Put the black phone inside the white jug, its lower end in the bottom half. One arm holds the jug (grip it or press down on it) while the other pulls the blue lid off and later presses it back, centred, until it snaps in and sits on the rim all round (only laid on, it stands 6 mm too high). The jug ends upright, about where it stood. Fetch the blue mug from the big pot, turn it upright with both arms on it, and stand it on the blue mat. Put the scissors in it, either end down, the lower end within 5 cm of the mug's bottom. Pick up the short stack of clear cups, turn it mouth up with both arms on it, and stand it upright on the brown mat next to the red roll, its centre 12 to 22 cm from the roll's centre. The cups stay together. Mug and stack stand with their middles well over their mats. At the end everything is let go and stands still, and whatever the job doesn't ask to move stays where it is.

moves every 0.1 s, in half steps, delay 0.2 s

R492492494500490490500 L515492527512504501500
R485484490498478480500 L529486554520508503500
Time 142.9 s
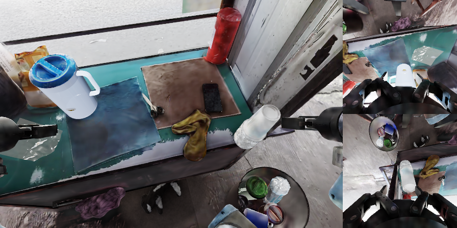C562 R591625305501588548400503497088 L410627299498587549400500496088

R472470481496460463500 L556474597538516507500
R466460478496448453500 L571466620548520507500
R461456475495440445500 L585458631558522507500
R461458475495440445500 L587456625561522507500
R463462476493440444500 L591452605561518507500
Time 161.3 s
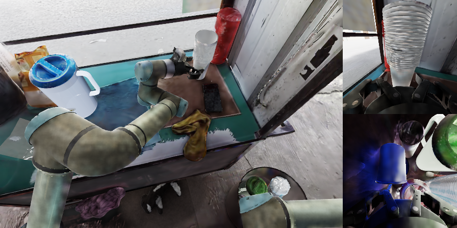C562 R659846240488599490538514591060 L531671402578539550554501416087

R469472516510500513500 L437390458
R473470515511500511500 L443376463
R472472516511500511500 L454376468
R470474515511502511500 L459390471
R471478518510502513500 L472422478
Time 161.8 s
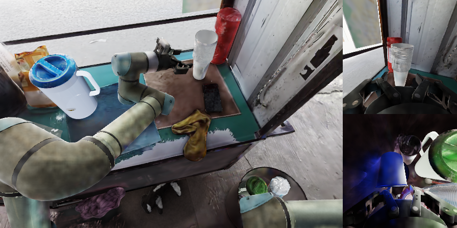C562 R652842244479598497537511592060 L517648394578539550554501416087

R468478518510502513500 L480440484
R468482518511500511500 L491472493
R465484518511502511500 L495484496
R466488517511502511500 L500496497
R466490517510502513500 L500496497
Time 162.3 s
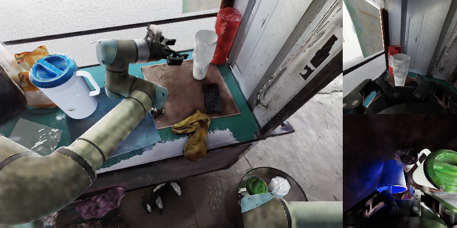C562 R645838247470595505538507592060 L512637391578539550554501416087

R499502512507500508500 L500496497
R529512508
R552520502
R546518503
R529510502
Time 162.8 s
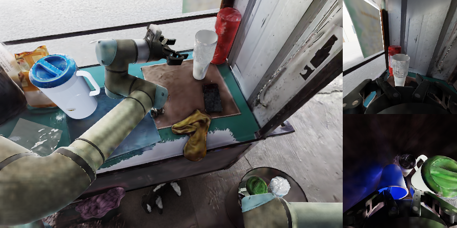C562 R645839249465593510538505592060 L512636390578539550553501416087

R512504501
hold
hold
R498506506501490498480
R496514512501482498480
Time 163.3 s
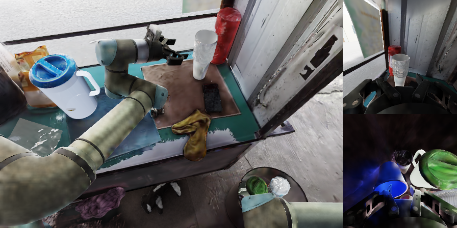C562 R649840250465593510538505593060 L512636390578539550553501415087

R493522515501474498481
R492524514500474500500
R490524513500472497500
R490524513500472497500
R491522511501474498500
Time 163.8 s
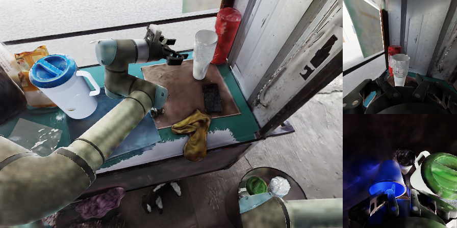C562 R648844252465593504522504598040 L512636390578539550553501415087

R494520511500476500500
R495514506500484500500
R498506503500492500500
hold
hold
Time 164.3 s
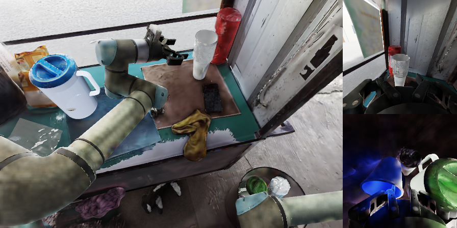C562 R646848254465594499506503600040 L512636390578539550553501415087

hold
hold
R502500501500500500460 L480494480492496491462
R500500500500500500460 L462488457484494482462
R500500500500500500461 L428478423470488466464
R500500500500500500477 L412474405464486459480
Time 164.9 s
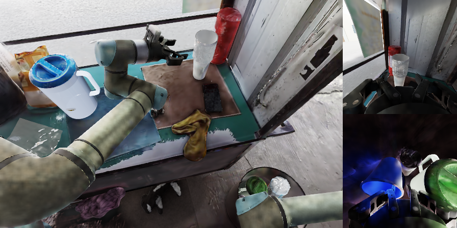C562 R646848254465594499506503600023 L510636387579537549555495417070

R500500500500500500492 L397470388456484453494
R500500500500500500492 L395470387454484451500
R500500500500500500492 L394468383454482451500
L392470385454482451500
R500470503 L394468383454482451500
